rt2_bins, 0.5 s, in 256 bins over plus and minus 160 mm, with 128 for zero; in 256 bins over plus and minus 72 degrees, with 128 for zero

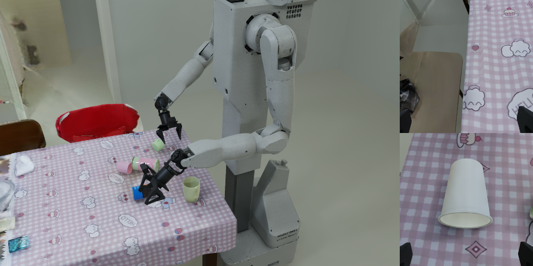R 322 -191 113, -3 71 -71, 100 3 -1, 88. L 606 295 234, 80 8 -60, -1 -99 -14, 89. Base. Head 0 66. Camera 843 1433 1320, -32 -76 -56, -92 39 0

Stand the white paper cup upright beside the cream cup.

0 128 137 120 128 127 127 1 128 128 128 128 128 128 2 128 128 128 128 128
